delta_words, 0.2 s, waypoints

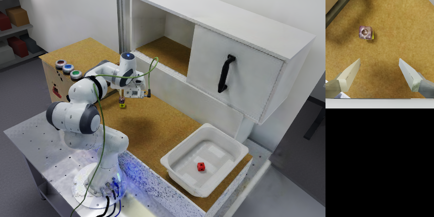R -149 1032 1306, -5 97 24, 100 4 4, 79. Camera 1177, 4 65 76, 100 -6 0

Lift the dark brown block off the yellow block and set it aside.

R left 34 away 37 tipaway 2 ccw 7 tipright 1 open 1
